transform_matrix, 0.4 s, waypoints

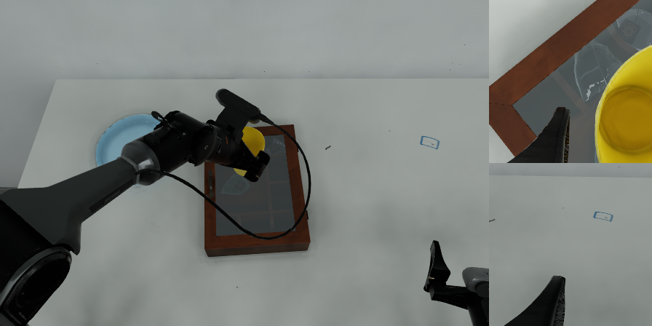R 171 -321 155, 93 -12 -34, -10 -99 8, 100. L 375 38 107, 40 -28 -87, -58 -81 0, 88. Camera -3 -5 740, 49 5 -87, 3 -100 -4
right matrix: 0.346 -0.097 0.933 0.171 0.039 -0.992 -0.118 -0.321 0.938 0.077 -0.339 0.155; gripper: 0.100
left matrix: 0.707 -0.581 0.403 0.375 -0.507 -0.814 -0.284 0.038 0.493 -0.003 -0.870 0.107; gripper: 0.088

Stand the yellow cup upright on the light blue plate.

left matrix: 0.701 -0.583 0.411 0.376 -0.501 -0.812 -0.299 0.036 0.508 0.004 -0.861 0.109; gripper: 0.073
